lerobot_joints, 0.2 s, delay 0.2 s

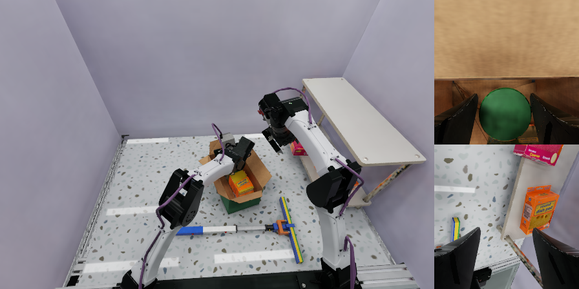R joints 20 127 142 -90 30 -4, 430 -248 234, 37 -40 -84, 23 -84 50, 66. L joints -42 139 117 -31 -39 -46, 492 -14 69, 76 16 -63, 27 -96 7, 68. Camera -89 68 812, 68 -4 -73, -6 -100 0
{"right_j1.pos": 19.9, "right_j2.pos": 126.6, "right_j3.pos": 141.5, "right_j4.pos": -89.6, "right_j5.pos": 29.9, "right_j6.pos": -4.4, "right_grip.pos": 76, "left_j1.pos": -41.6, "left_j2.pos": 138.9, "left_j3.pos": 116.6, "left_j4.pos": -31.4, "left_j5.pos": -39.0, "left_j6.pos": -45.8, "left_grip.pos": 79}

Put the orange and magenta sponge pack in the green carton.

{"right_j1.pos": 19.9, "right_j2.pos": 126.6, "right_j3.pos": 141.5, "right_j4.pos": -89.6, "right_j5.pos": 29.9, "right_j6.pos": -4.4, "right_grip.pos": 76, "left_j1.pos": -41.6, "left_j2.pos": 138.9, "left_j3.pos": 117.1, "left_j4.pos": -32.0, "left_j5.pos": -38.9, "left_j6.pos": -45.8, "left_grip.pos": 79}
